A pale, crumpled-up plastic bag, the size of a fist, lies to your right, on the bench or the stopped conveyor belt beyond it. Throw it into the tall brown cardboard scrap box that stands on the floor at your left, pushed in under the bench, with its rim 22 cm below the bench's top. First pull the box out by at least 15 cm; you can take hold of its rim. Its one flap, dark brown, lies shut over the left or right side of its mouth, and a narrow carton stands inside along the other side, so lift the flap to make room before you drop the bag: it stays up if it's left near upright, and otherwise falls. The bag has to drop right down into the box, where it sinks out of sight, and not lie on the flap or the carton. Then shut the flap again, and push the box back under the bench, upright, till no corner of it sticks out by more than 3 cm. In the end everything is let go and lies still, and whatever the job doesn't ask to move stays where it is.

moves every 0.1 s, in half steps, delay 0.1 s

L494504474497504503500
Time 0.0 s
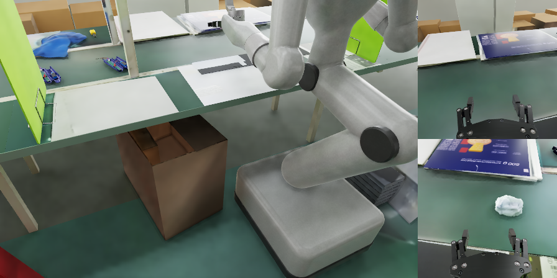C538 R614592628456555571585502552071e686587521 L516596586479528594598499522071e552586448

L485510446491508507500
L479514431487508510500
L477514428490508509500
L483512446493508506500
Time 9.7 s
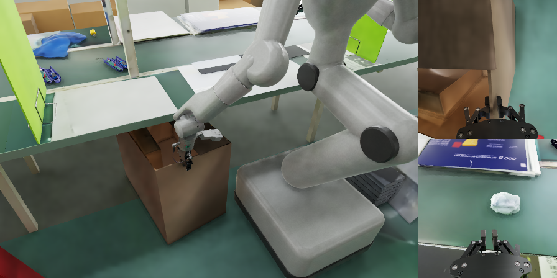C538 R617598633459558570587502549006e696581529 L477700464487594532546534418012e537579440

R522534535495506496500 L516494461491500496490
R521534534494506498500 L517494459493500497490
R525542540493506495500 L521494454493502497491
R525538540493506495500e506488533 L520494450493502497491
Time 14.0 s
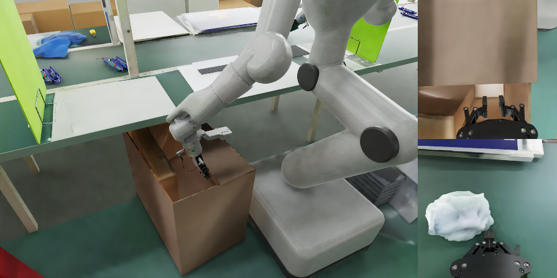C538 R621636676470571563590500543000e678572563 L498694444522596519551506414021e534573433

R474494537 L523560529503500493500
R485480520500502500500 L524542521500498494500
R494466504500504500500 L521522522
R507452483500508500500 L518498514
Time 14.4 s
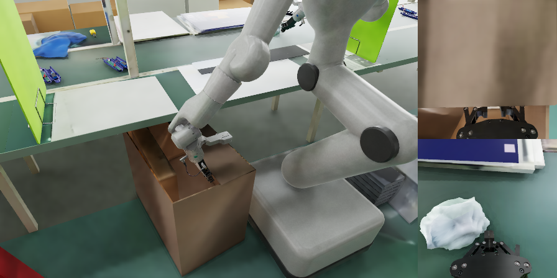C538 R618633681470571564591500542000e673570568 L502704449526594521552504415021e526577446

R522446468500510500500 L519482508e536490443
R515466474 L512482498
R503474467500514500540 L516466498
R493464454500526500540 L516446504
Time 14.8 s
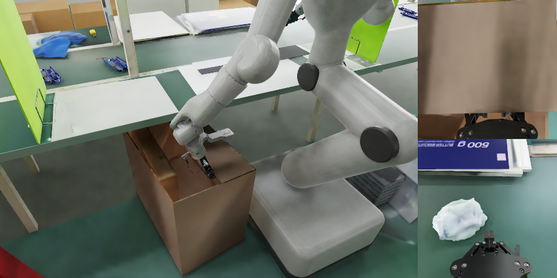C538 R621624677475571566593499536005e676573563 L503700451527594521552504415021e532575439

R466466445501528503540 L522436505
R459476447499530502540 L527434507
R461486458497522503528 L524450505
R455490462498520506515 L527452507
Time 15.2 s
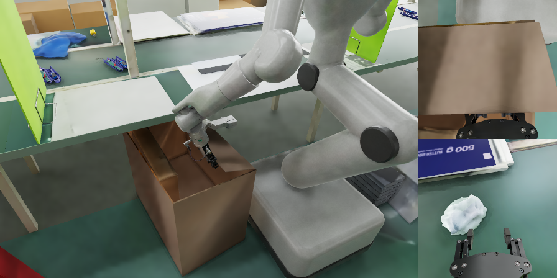C538 R618617668491570570599498515061e667580555 L506687452527594521552504415021e540569426

R455494462498526504500 L533444514
R451496463498524504500 L535450514e524464462
R450498464499524502500 L539454516e524464467
R449498466499526502500e436496487 L548452520
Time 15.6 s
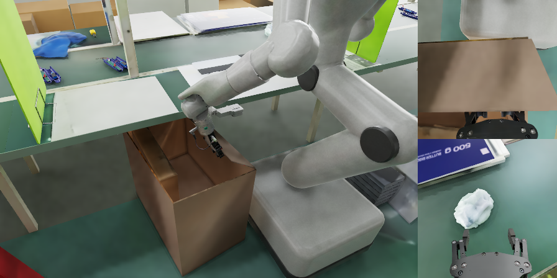C538 R611615661503571571600499497070e654583550 L511677456526594521553504415021e547563418

R446498467498522504500e448492494 L546460519
R460496477499516502500 L549464522
R469498481500512500500 L554466526
R477498486500508500500 L543476522
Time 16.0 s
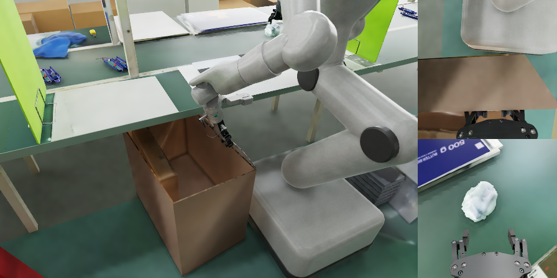C538 R604615656513571569598500481070e644582548 L520668460527594521552504415021e553557414

R486500492 L539484520
R496498498 L539488520
Re513498510 L540490518
Re514498512 L533494514
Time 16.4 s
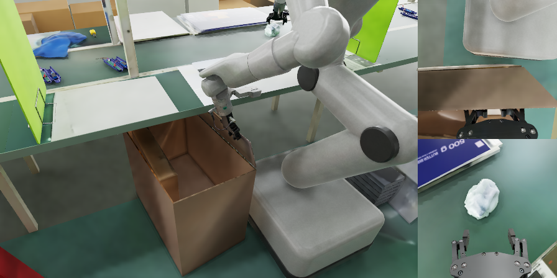C538 R601615655514571569598500479070e641582548 L527665465526594521552504415021e558555412

R506498502 L530496512e504492495
L524498510e502494496
L521498506
L519498508
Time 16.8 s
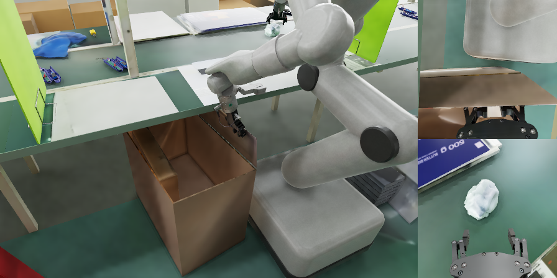C538 R601615655515571569598500479070e643582549 L531663467527594521552504415021e560554411

L521500506
L519500506
Re513498510 L519500506
Re511498509 L512500503
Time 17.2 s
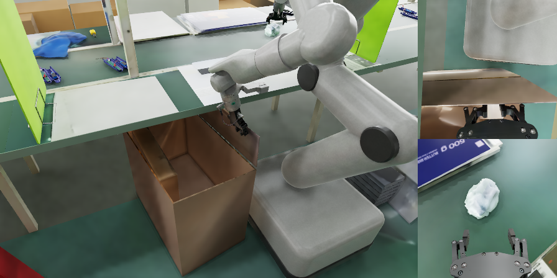C538 R601615654515571569598500479070e643581549 L534663469527594521552504415021e561554411

R502494505 L508500501
R499498502 L507502499
L507502499
L507502499
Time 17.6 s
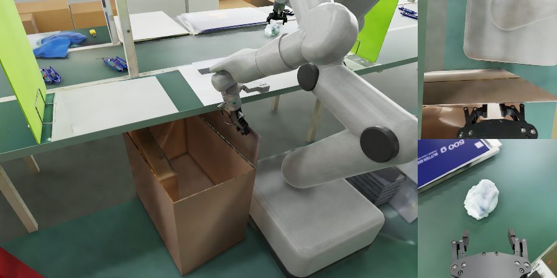C538 R601615655515571569598500479070e644581550 L534663469527594521552504415021e562554411

L506502500
hold
hold
hold
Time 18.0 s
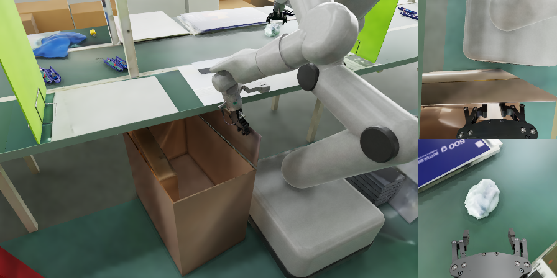C538 R601615655515571569598500479070e644581550 L535663469527594521552504415021e561554411

hold
R498502504502504505500 L491498494500502500500
R497504507503510508500 L485496489500504500500
R495510513504518517500 L466494477500508504500
R489512517507522525500 L453490466499512508500
R489512517507522525500 L445488456497518512540
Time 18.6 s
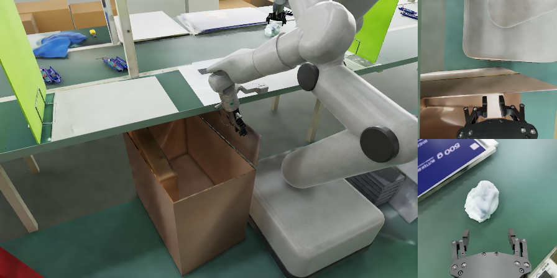C538 R601616657515570570595510470070e643581551 L531662467527594520548505413021e559553411

R489514515506522522500e493492512 L442488451498522514540
R491508511505516515500e500492515 L459490462498516510537
R498506516505514513500 L462490461497516512518
R495508517507518520500 L452488452500524517507
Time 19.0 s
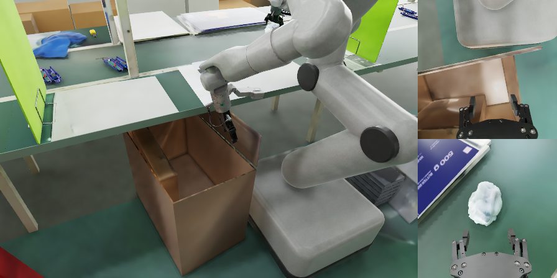C538 R599619660515569571587525457070e641579552 L521660458521596516536508407066e555548409

R493510512504516517500 L462488456499520513500
R491512511503514514500e498488516 L462488456497520512500
R492514519504514517500e501486524 L451486452498524516500
R500508522504510510500 L458488459497518512500
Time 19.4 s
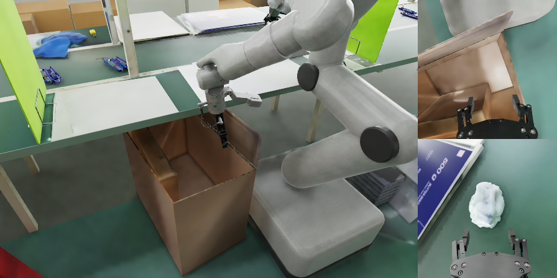C538 R598621663515569571577537448070e639578554 L513658450513598513519511402070e554544407

R504516523503504503500 L461488458497520512500
R503524529501502503500 L452486452498526516500
R502522522 L462488456497518512500
R502518522e503480529 L463488459499518513500e508492497
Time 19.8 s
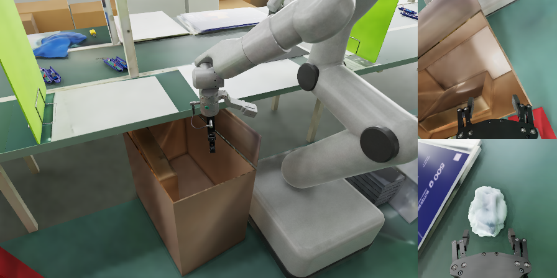C538 R599625668515568572574540446070e639575558 L504656441504599511502511401070e553539405

R500522526e503476534 L454486453498524514500e508490497
R512518533 L465490460499516513500
R508518529 L475492472499512508500
R504518521 L488496487498506504500
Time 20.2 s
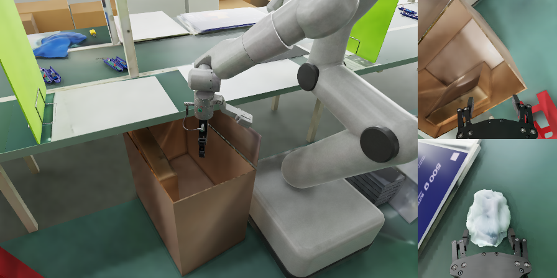C538 R600630673515568572574541446070e638571563 L497654434497599510487510401070e554537405

R500514517 L493496495e512514503
R497510512 L496498498e518520503
R497506507 L495498507
R496504500 L496498505
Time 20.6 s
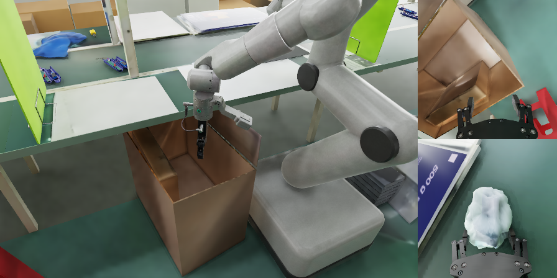C538 R601633677516568572574540446070e636567566 L496653432496599509485509401070e555538405

R494502498e503494508 L497498503
R494502498499500502494e504496506
R504500502501500498494
R502502501501500498488
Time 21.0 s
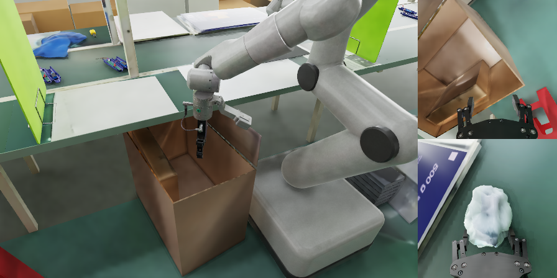C538 R601633677515568572574541446068e636566567 L496653433496599510485509402070e555538405

R494502498500500500488
R496500498499500502488
R498500499499500502494
R503502499500500500488
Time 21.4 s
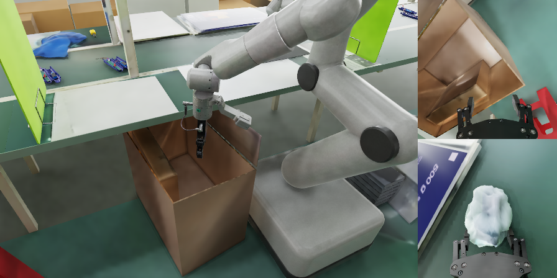C538 R600633677515568572573541446065e636566567 L496653433496599510485509402070e555538405

R502502501501500498494
R502500501500500500494
R501502498498500499488
R501502498498500499494
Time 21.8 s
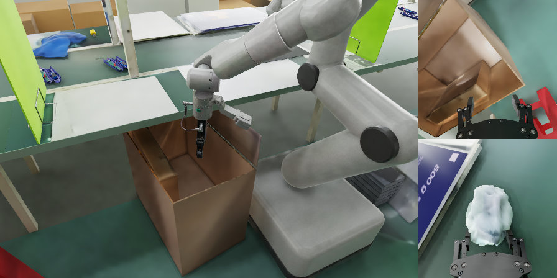C538 R600633677515568572574541446062e636566567 L496653433496599510485509402070e555538405

R498488488500500500488
R496474479500500500494
R495466476502498501494
R496466479502500501494
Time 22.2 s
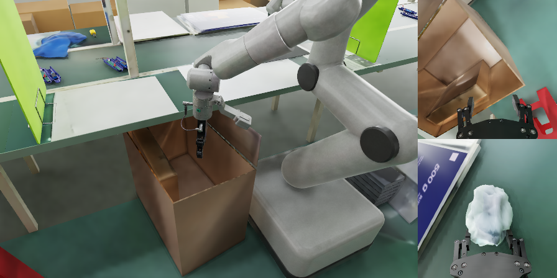C538 R600630674515568571573540445062e638569565 L496653433496599510485509402070e555538405

R496472483501500498504e524510499
R496476488e522504505 Le507510503
R500474496 Le507510503
R499484497
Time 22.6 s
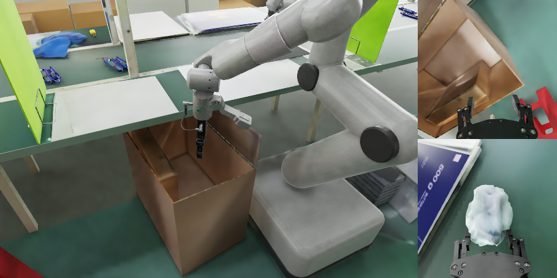C538 R599625670516568571574540445062e642571564 L496653432496599509485509402070e556539405

R498488495
R498486495
R498484495
R498484495e517500505
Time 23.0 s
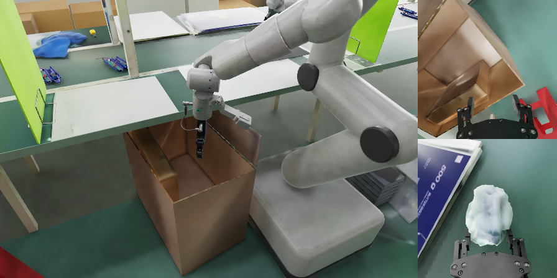C538 R599623668516569571574540445062e644572564 L496653433496599510485509402070e556539405

R500488496e517498507
R501486503
R500490504
R498494504
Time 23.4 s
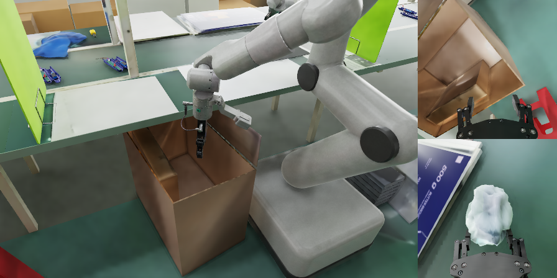C538 R599622667516568571574540445062e645572564 L496653433496599510485509402070e556539405

R498494504
R498494504
R498494504
R498496504
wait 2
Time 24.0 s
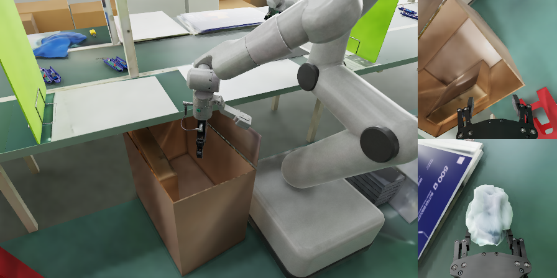C538 R599621668516568572574540446062e645572564 L496653433496599510485509402070e556539405

hold
hold
R492498493501494498500
R485494485500486494504
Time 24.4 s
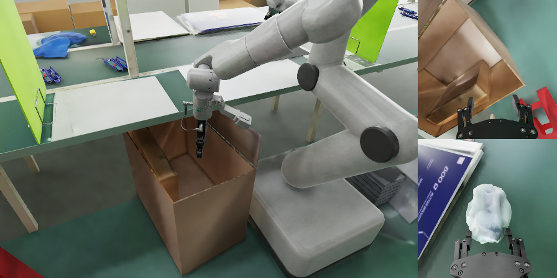C538 R598621668515568572574540446058e646572564 L496653433496599510485509402070e556539405

R479494476501480487504
R477494471500478483500
R471494466501472481504
R500500500500500500504
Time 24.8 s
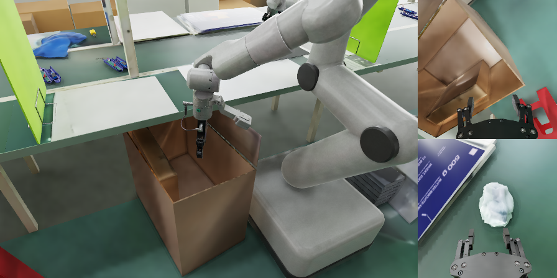C538 R593619663511566574585533459051e648573563 L496653433496599510485509402070e556539405

R500500500500500500504
R490496494500494496504
R491496494501494498504
R501502498500500500504
